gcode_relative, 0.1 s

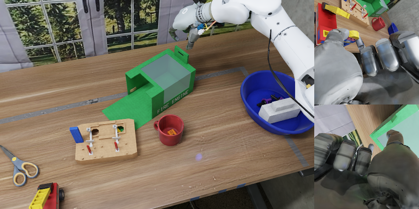R 747 -242 221, 22 -24 -95, -90 -42 -10, 40, tips -60 -137 234, -56 -187 236, -23 -142 136, -2 -144 133, 17 -151 126. L 268 305 153, 96 -22 -20, -23 -97 -3, 16, tips -74 151 216, -76 177 219, -45 148 126, -24 150 123, -4 157 116. Camera 39 67 852, 59 -17 -79, -28 -96 0

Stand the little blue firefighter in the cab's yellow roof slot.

T1 G91 G1 X0.0 Y0.0 Z0.0 A0.0 B0.0 C0.0 S41.9
T2 G91 G1 X6.0 Y-0.7 Z-2.2 A-0.4 B-0.9 C0.1 S0.0
